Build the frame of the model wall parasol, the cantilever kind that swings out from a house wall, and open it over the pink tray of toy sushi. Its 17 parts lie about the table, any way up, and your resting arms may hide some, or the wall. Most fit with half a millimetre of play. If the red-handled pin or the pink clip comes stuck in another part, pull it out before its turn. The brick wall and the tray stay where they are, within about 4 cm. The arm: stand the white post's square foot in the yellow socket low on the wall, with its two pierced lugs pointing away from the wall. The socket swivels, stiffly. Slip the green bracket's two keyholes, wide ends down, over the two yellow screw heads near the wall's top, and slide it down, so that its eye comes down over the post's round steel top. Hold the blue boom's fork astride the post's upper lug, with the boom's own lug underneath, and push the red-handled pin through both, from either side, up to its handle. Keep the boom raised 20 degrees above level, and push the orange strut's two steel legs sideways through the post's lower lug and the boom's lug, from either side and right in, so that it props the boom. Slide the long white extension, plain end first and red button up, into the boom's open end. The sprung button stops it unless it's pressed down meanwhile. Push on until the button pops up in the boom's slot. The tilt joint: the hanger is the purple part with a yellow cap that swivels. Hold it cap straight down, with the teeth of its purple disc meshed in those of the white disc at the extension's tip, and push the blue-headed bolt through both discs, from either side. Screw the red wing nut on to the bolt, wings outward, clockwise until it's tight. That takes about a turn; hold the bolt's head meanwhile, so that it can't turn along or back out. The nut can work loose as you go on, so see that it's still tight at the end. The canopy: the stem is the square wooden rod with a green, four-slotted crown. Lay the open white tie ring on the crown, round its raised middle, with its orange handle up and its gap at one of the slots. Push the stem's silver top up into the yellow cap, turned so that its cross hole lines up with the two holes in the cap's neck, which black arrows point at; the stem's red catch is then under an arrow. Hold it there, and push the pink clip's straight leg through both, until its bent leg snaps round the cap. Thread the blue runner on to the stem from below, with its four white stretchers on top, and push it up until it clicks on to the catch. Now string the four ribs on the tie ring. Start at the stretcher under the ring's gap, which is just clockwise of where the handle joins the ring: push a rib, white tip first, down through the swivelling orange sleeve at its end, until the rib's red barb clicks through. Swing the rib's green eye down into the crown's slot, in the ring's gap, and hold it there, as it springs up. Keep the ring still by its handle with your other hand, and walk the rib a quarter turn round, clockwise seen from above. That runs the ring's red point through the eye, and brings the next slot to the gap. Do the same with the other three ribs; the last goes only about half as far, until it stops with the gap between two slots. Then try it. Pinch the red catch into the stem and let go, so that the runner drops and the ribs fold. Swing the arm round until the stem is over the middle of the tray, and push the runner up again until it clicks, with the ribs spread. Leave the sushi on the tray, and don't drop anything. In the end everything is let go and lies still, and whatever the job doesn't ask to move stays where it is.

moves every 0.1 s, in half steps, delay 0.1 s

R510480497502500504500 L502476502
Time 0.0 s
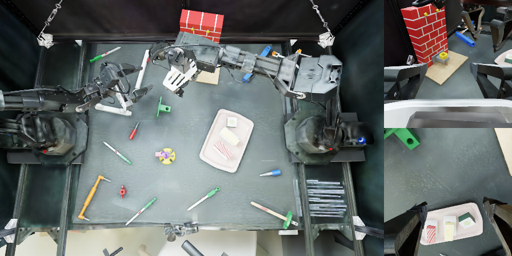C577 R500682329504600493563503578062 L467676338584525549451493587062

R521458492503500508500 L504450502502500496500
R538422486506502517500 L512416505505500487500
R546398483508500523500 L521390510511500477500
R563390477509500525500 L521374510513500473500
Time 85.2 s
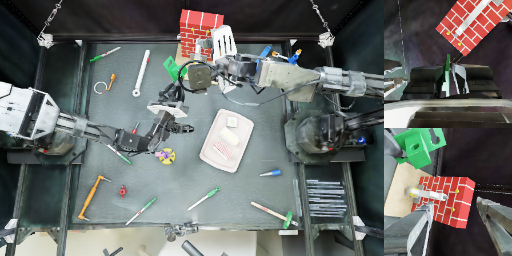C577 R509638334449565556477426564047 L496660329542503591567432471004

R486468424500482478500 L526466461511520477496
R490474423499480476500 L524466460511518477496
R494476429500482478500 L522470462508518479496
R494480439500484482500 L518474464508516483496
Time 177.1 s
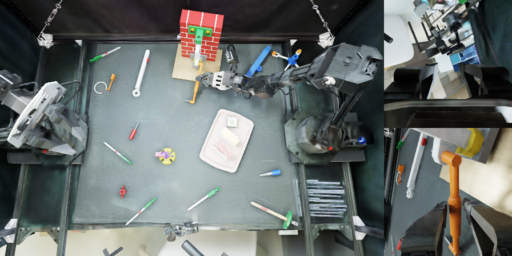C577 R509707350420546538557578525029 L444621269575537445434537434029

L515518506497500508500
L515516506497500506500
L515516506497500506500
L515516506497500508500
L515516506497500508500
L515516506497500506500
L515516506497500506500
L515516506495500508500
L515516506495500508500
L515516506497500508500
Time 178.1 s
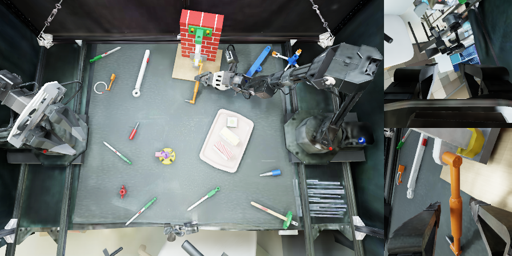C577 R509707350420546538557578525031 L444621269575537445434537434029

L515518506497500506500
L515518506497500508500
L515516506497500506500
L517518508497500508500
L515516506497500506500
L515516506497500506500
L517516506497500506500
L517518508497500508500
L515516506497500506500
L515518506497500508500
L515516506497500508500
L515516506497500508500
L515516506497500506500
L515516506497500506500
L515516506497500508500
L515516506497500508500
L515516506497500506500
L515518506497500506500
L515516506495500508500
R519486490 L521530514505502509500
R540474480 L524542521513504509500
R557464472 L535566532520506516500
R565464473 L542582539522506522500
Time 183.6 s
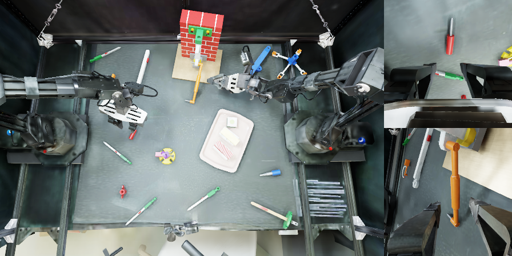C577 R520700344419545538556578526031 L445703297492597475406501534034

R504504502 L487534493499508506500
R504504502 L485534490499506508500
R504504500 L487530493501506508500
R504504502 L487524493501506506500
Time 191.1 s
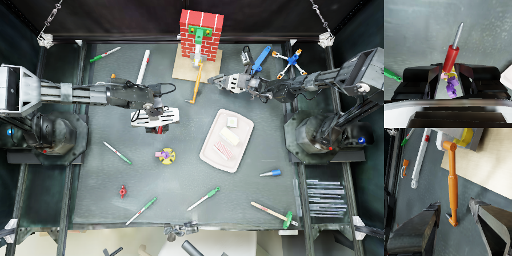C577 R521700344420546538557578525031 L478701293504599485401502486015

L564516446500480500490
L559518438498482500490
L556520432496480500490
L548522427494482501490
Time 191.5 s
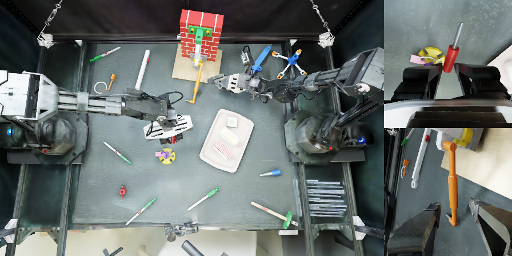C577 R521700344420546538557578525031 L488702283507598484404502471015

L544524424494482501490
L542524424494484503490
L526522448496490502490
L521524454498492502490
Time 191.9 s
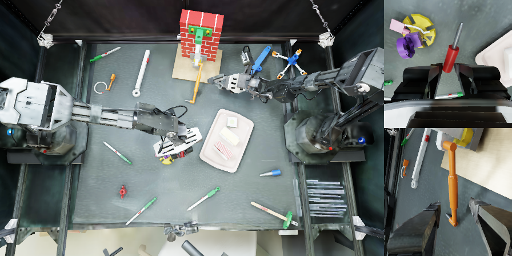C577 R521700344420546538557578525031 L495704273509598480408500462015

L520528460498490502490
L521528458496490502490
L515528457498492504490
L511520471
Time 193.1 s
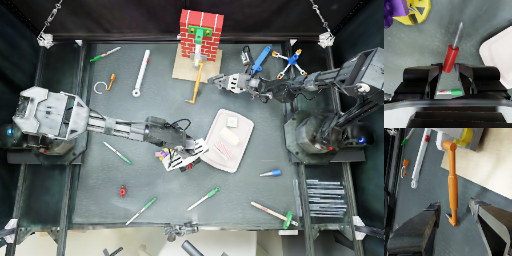C577 R521700344420546538557578525031 L501712264511597477412499452015

L491522509
L491518507
L491518505
L491518507
L491518507
L491516505
L491516505
L491518507
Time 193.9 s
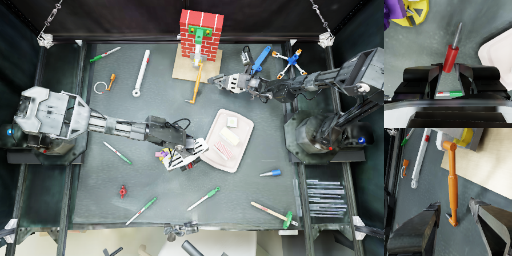C577 R521700344420546538557578525031 L501713265511597477413499451015

L493514505
L496508504
L498506504
L498506502
L496506504
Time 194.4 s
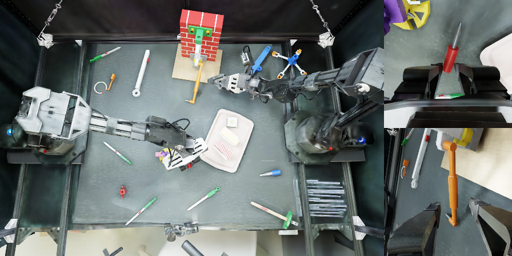C577 R521700344420546538557578525031 L501714265510597478413498451015

L498504502
L498504502
L498504502
L498504504
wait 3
L500506504
L501510506500498500490
L499512508
L501512508
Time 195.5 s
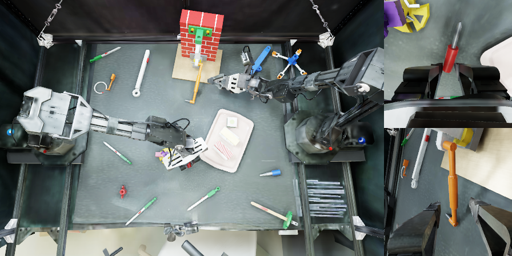C577 R521700344420546538557578525031 L501715266510597478413498451015

L501514506500498500490
L503512508
L503512510500496500490
L503514506
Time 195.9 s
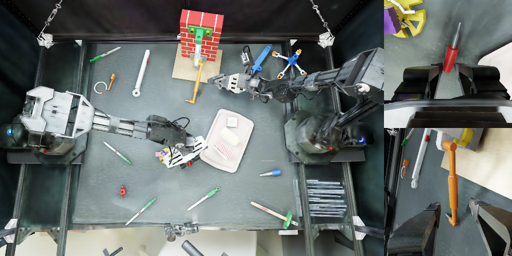C577 R521700344420546538557578525031 L501717268511597478413498450015

L502514504
L500516500
L498516498
L500516498
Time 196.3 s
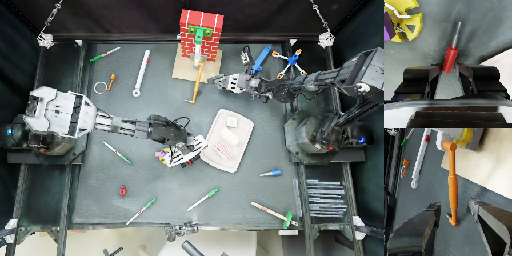C577 R521700344420546538557578525031 L501720268511597478414498449015

L500516500
L500500500
L500500500500500500490
L500500498
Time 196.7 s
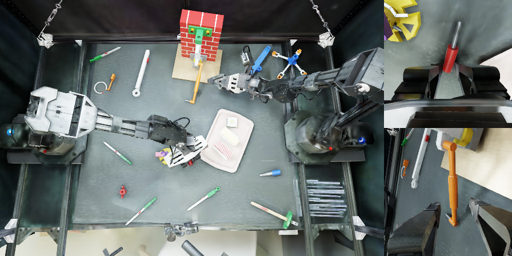C577 R521700344420546538557578525031 L502720268512597478414499449015

hold
hold
L502498500500500500516
L500498500500500500516
L500498498500500500513
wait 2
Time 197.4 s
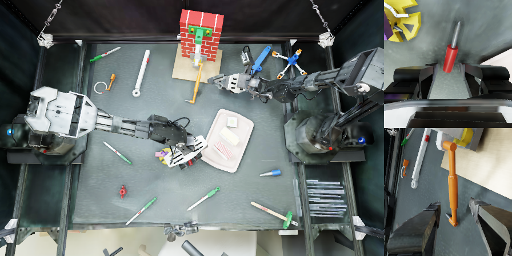C577 R521700344420546538557578525031 L502720268512597478414499449029

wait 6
R505506513497504494500 L497474506
R508514523493508487500 L493450507
R516516540490512481506 L492422515
R521518548488516477506 L494408521
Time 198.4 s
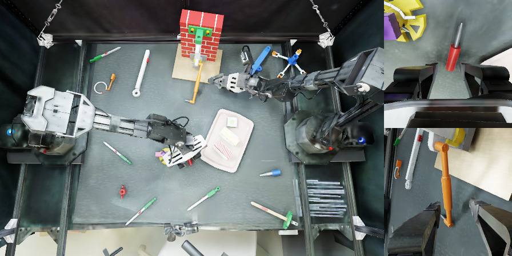C577 R522703347425553539563575520033 L500715269510597478414497450029

R518510540492512483500 L496426518
R524506541490514481500 L503454510
R531506548488518477500 L508474505
R542506555487522472506 L508482503
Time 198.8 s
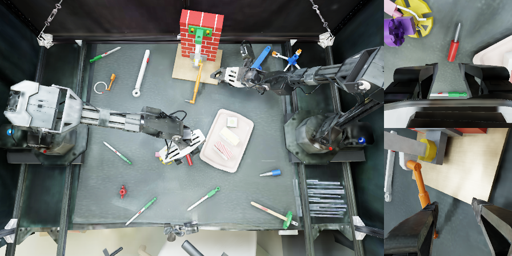C577 R527707353437567540575566509036 L498708271509597478414497450029

R546504555485524472506 L508484503
R553498552485524472507 L508484503
R557496548485524470500 L508484501
R560490545485524472500 L508482501
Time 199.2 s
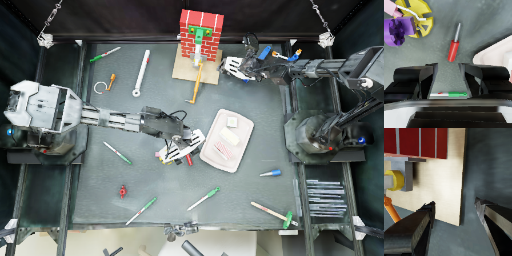C577 R536710361457581540586551490045 L499707271510597478414497450029

R562484541487524472500 L508486503
R567480535485526472500 L506490503
R569476533485526474500 L506490503
R571472530485526474500 L506490501
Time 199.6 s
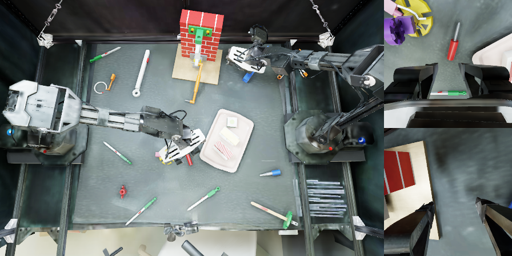C577 R548709367478591536591532473045 L499707271510597478414497449029

R572468526485528474500 L508490503
R572466520484530476500 L506490503
R573466516486528476500 L506490503
R549472513492520485500 L506490501
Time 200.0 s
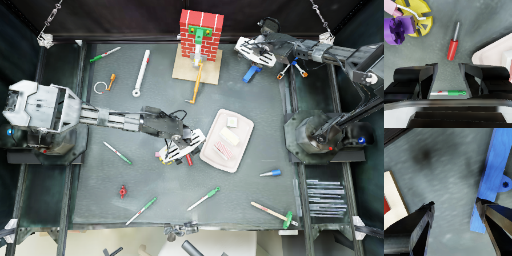C577 R561706369499596528588514455045 L499707271510597478414497449029

R543478511493518487500 L508490501
R541480510493516487500 L506490501
R545482511493518487500 L506490501
R531488509495512491500 L506490501
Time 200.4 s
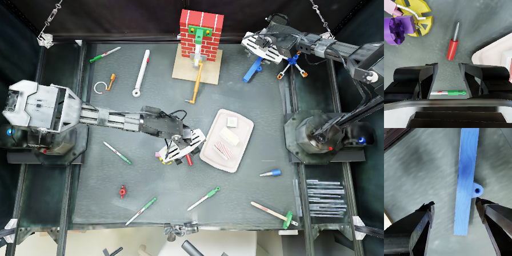C577 R568703370509597522584504447045 L499707271510597478414497449029

R517500508498508496500 L504492500
R509510509 L506492503
R509514509 L506490501
R509516509 L506492503
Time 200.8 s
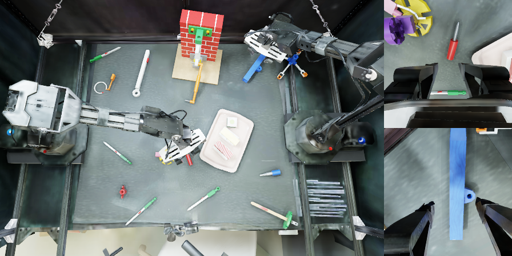C577 R569704371511597521583503444045 L499707271510597478414497449029

R513518505500504498500 L506490503
R514518503 L506490501
R514520501 L506490503
R512514501498504498500 L506490501
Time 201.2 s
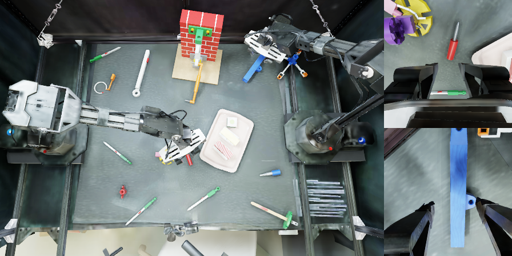C577 R570706372511597522583503444045 L499707271510597478414497449029

R510508501 L504494502
R510504499 L506490501
R508502499 L506490503
R508502499 L506492503
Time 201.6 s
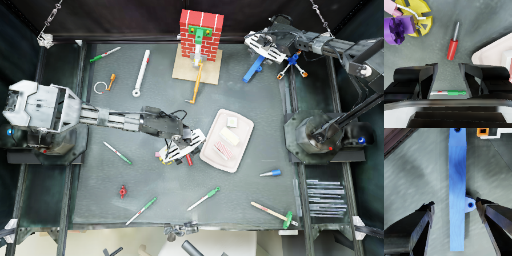C577 R571708372512597521582502443045 L499707271510597478414497449029

R506502499 L506490501
R506502501 L508490503
R508502499 L508490503
R506500499 L506492503
R506502499 L506490501
R506500501 L506492503
R504502498 L504492500
R506500499 L504492500
R506500499 L504492500
R506500499 L504492500
R506500499 L506490501
R506500499 L504492500
R506500501 L504492500
R506500501 L506492503
R506500499 L504492500
R506500501 L506490501
R504500498 L506492503
R506500501 L506490501
R506500499 L504494502
R504500498 L506490503
R504500498 L504492500
R506506501 L504492500
R508512501 L506492503
R510512503 L506490501
R512514501498502498500 L506490501
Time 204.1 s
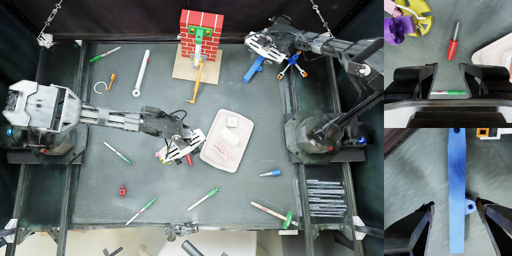C577 R571709372512597521582502443045 L499707271510597478414497449029

R512514503 L504494500
R510512503498504498500 L506490503
R510514501 L506490501
R510514501 L506490501
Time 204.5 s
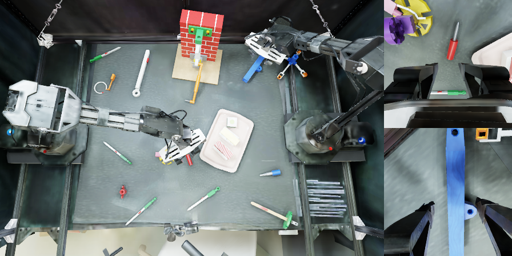C577 R572711373513597520581501442045 L499707271510597478414497449029

R510512503 L504492500
R512512503498502498500 L504492500
R510512503 L506492501
R510512503 L504496500
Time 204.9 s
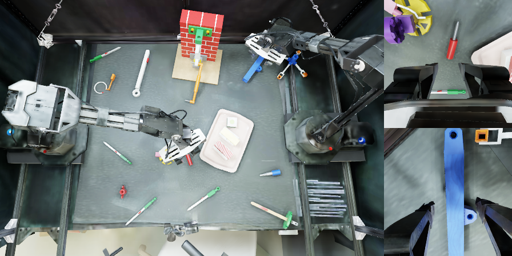C577 R573713373514597519581500442045 L499706271511597478414498449029

R508512501 L504496502
R506516501 L502496500
R506518501
R506512501 L502498502
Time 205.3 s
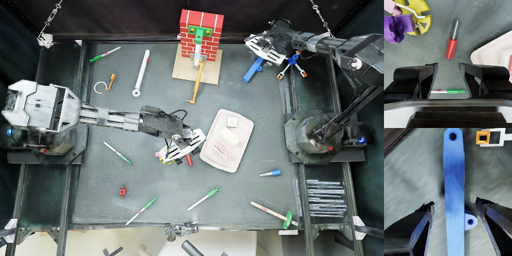C577 R573715374514597520581500442045 L499706271511597478414498449029

R506512501
R506516499
R506518499
R506512499
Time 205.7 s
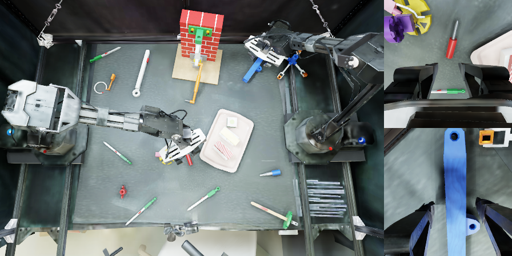C577 R574717374514597520581500442045 L499706271511597478414498449029

R506506499
R506502499
R506502499498502498460
R506502499498502498460
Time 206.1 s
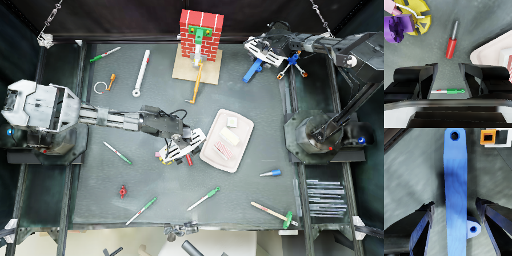C577 R574718374514597519581500442032 L499705271511597478414498449029

R506502499498502498468
R504500500500502500479
R504500500500502498479
R506500499500502498479
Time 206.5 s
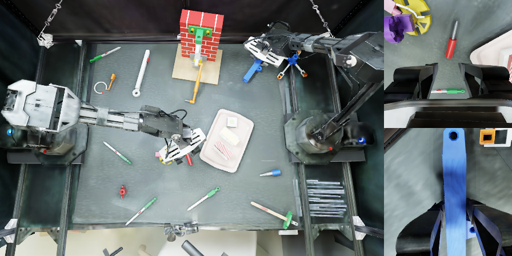C577 R574718374514597519581500441022 L499705271511597478414498449029

R504500498
hold
hold
hold
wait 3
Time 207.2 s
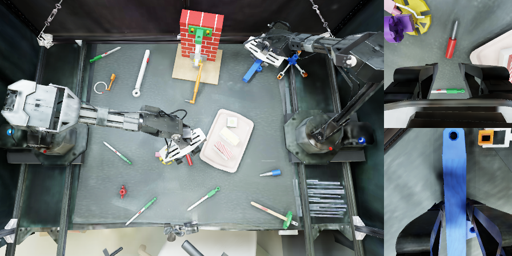C577 R574718374514597519580500441022 L499705271511597478414498449029

hold
hold
L503504526507496493500
L504510553511494487500
R500484500 L502514579516490484506
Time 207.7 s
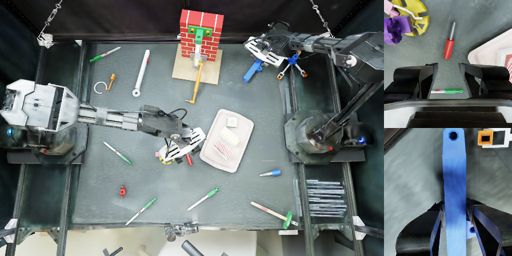C577 R574718374515597520580500441022 L500706274516597481415503448029

R498470500 L497516588520490482506
R498458502 L495516586520492482500
R488442499504500504490 L491514584520494482500
R478430496507500507490 L487512583520496482500
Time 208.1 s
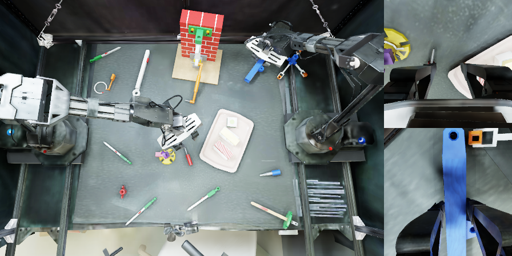C577 R576714372516597518580497440022 L500707289528596493419520445035

R473424493507498509490 L487510587520496480500
R474444497505496507490 L490510559513498487500
R464456482509496511490 L490510555513498487506
R453458465514492516490 L491506561518500484506
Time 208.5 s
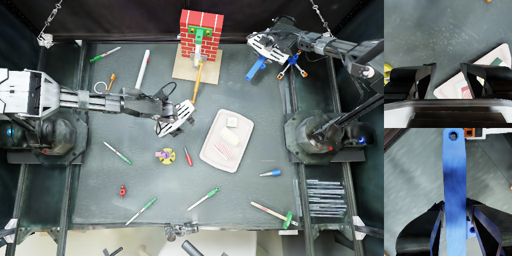C577 R573706370514597520581501441022 L499707301538593503423533445037

R441456447516490518490 L490506575520500480500
R458472461511492513490 L492506553513502487500
R460478458509492513490 L493504550513504487500
R461480450510492517490 L494502554516506486500
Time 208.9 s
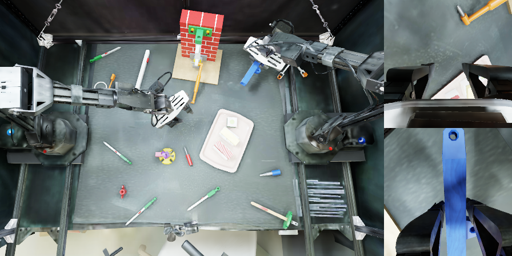C577 R566701362505596527583511445022 L499707312548587511428546448040

R453478435512488521490 L493500566520506482500
R462482456508490515490 L493504548515504488500
R458488457506490517490 L493500546516506486500
R449490454508488523490 L493498548518510484500
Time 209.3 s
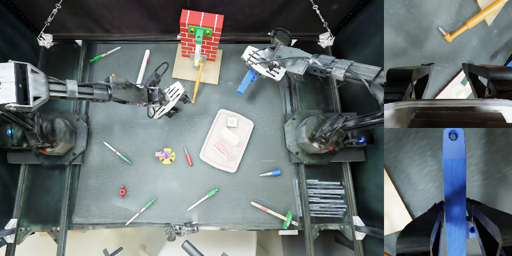C577 R560699353495595532584521450022 L499705321557580518432559455040

R441490447507484527490 L492494553518510482500
R431490450505482529490 L490492557518510480500
R426490456505484531490 L490490553520512478500
R434492463503486528490 L492492541518512482500
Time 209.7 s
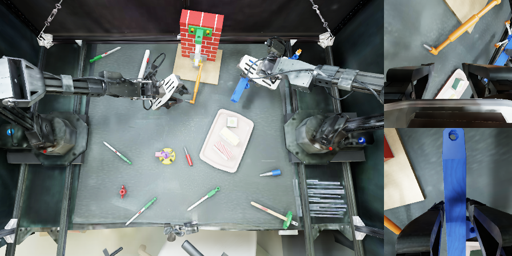C577 R550698345477591534584537459022 L499701331569569523439572467040

R431490465503484528490 L490488539516512480500
R425488466503484532490 L488486533518516478500
R431486470503486528490 L487488527516516482500
R427486472503486528490 L484486520516516480500
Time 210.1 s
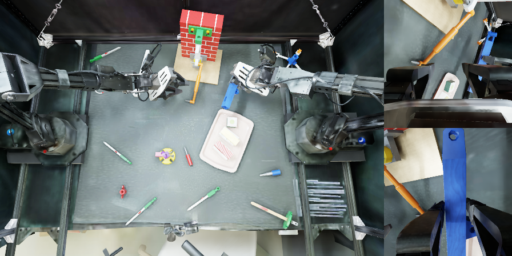C577 R539696339459585533579551467022 L497697338579556524448583478040

R422484474503486530490 L482484514516520478500
R432488479501488526490 L485486512514518481500
R428484480503488528490 L479486508514520481500
R422480482505488533490 L476484499514524479500
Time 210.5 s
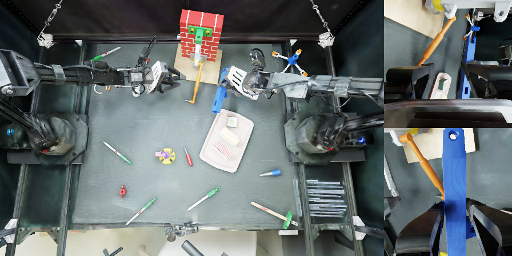C577 R528694335444577531572564473022 L495693341588543520458590490040

R431480485505490529490 L478486498512520481500
R429474490507492531490 L471484491510522481500
R420468494508492535490 L466482482508526479500
R432470497507496529490 L471488485506520483500
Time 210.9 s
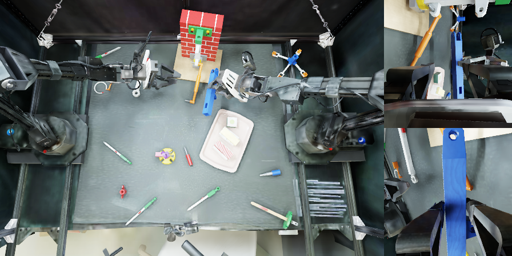C577 R517691333430565529562576480022 L491687340595529510470595502040

R428462500511498533490 L464486476504522480500
R423456506514498540490 L456478463505528474500
R418446511519500544490 L444470456503532470500
R426446514519502544490 L440470455501530470500
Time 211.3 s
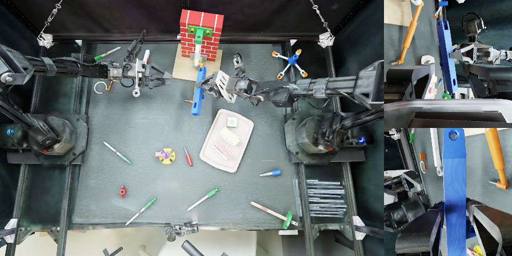C577 R506687333418547532545588486022 L485681336599514495487599508040

R447458510515502532490 L459486466498520482500
R453456511517504532490 L468486462496520481500
R454454515520506534490 L466484458494522479500
R460454514521506532490 L485492466496516485500
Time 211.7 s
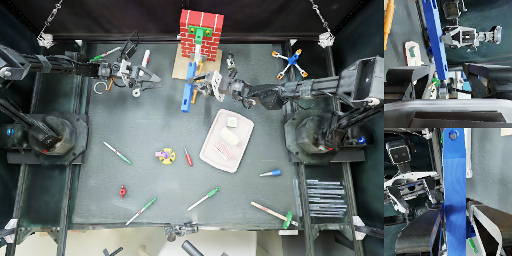C577 R498681335412528537528596493022 L478675329598500481502600509040

R471460511515508526490 L506504479494506495500
R481470510512506517490 L520514486
R483474508510504515490 L522516486
R485476508511504513490 L521514488
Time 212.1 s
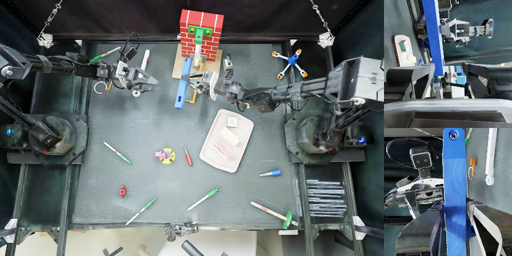C577 R495678336410516541517598499022 L479674327598497479505600507040

R485476504509504511490 L519512492
R485474504511504513490 L515514492
R485472506512506515490 L511514495
R487474509513506513490 L506512497
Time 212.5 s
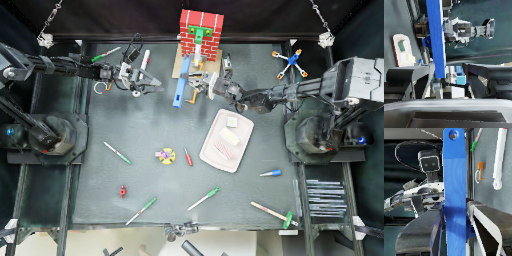C577 R494676337411510544512599503022 L481674326598497480505600507040

R489478507509504509490 L504514496
R492484503505502507490 L504514496
R492486501504502504490 L504512496
R492486501 L504512496
